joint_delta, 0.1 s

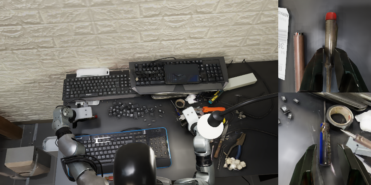R joints -28 -30 -12 -17 -1 61 46, 345 -209 36, 73 29 -61, 43 -90 8, 27. L joints -78 52 -47 81 -3 -30 -76, 362 261 14, 24 -38 -89, -97 -10 -22, 13. Camera -49 -10 1014, 48 1 -88, -2 -100 -2

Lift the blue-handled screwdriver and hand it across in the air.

R505501503499498499498501 L500500500500500500500487
